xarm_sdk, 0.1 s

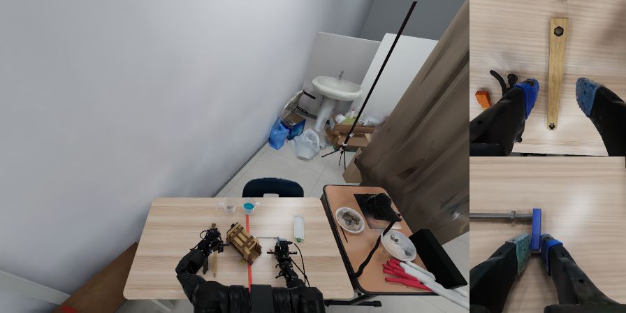R 371 -186 12, 87 0 -50, 1 -100 3, 8. L 297 195 40, -1 0 -100, 8 -100 0, 34. Camera -109 75 1221, 70 2 -71, 3 -100 1
right.set_servo_cartesian([371.1, -185.7, 11.5, 177.0, -60.1, 3.2])
right.set_gripper_position(72)
left.set_servo_cartesian([296.9, 194.7, 39.7, 179.9, 0.8, 4.6])
left.set_gripper_position(313)

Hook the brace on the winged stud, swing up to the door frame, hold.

right.set_servo_cartesian([371.1, -185.9, 11.5, 176.9, -60.1, 3.2])
right.set_gripper_position(0)
left.set_servo_cartesian([297.2, 195.2, 39.1, 179.6, 0.4, 4.0])
left.set_gripper_position(311)
